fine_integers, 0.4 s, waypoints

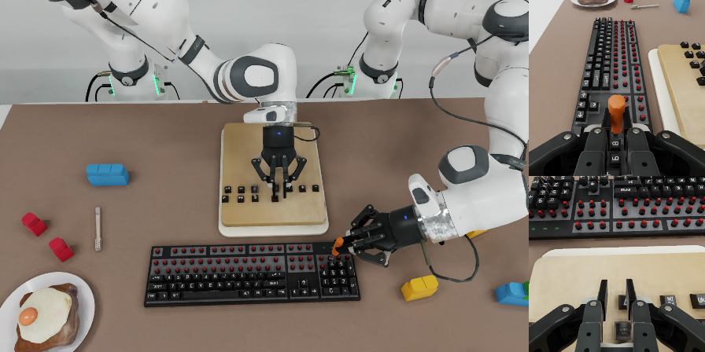R 525 43 63, 74 0 -68, -2 -100 -2, 22. L 697 159 122, -1 -83 -56, -100 0 1, 14. Camera 1059 -31 876, -58 4 -81, 4 100 2
52482,4267,6330,-28626,436,-12570,2195,69687,15917,12207,16301,-16322,8581,1356

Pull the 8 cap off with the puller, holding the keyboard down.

55617,6645,8235,-28798,122,-12714,2230,69689,15922,12209,16303,-16325,8580,0
